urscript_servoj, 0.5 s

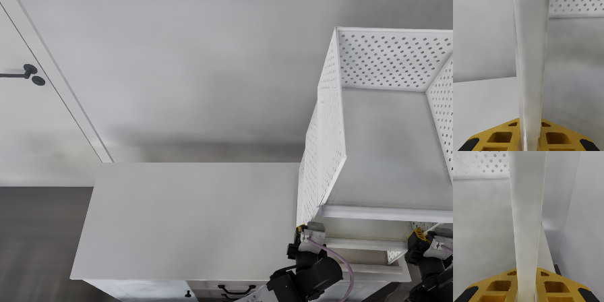R joints -49 78 47 16 -38 -10, 345 -514 298, 97 -15 -19, -16 -99 1, 6. L joints -67 126 111 -11 -55 -23, 354 -199 297, 96 -15 -24, -15 -99 1, 6. Camera 18 -5 1155, 58 3 -82, 2 -100 -3
servoj([-0.8486, 1.3606, 0.8216, 0.2778, -0.6699, -0.1765]) # right
rq_move(238) # right
servoj([-1.1652, 2.2069, 1.9391, -0.1924, -0.9640, -0.3947]) # left
rq_move(239) # left

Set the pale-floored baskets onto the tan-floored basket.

servoj([-0.8506, 1.3589, 0.8053, 0.2827, -0.6637, -0.1849]) # right
rq_move(203) # right
servoj([-1.1641, 2.2128, 1.9373, -0.1998, -0.9481, -0.4080]) # left
rq_move(204) # left
